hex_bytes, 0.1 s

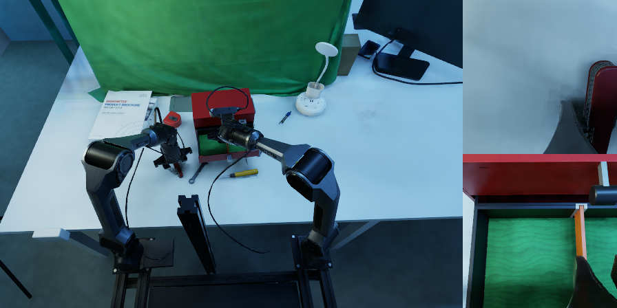R -12 778 577, -6 83 55, 99 -2 13, 24. L -215 897 513, 0 100 0, 90 0 44, 41. Camera 914, 0 84 54, 100 0 0

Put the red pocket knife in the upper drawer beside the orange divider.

8488017E28098E78029A0800800800800800800951
